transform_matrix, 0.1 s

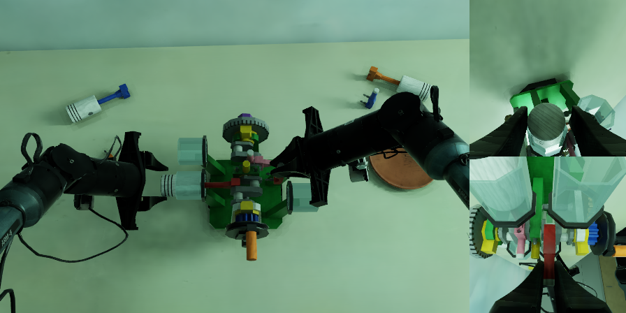R 323 -62 188, 2 73 -69, -100 2 0, 10. L 326 154 122, 26 -50 -83, 95 -3 31, 49. Camera 18 12 855, 44 0 -90, -2 -100 -1
right matrix: -0.012 -1.000 0.016 0.323 -0.685 0.020 0.728 -0.062 -0.728 -0.002 -0.685 0.188; gripper: 0.010
left matrix: 0.178 0.949 0.260 0.326 0.865 -0.026 -0.501 0.154 -0.468 0.314 -0.826 0.122; gripper: 0.049

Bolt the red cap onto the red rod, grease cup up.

right matrix: -0.013 -1.000 0.015 0.323 -0.685 0.020 0.728 -0.062 -0.728 -0.001 -0.686 0.187; gripper: 0.000
left matrix: 0.166 0.953 0.253 0.323 0.862 -0.015 -0.507 0.163 -0.480 0.302 -0.824 0.122; gripper: 0.048
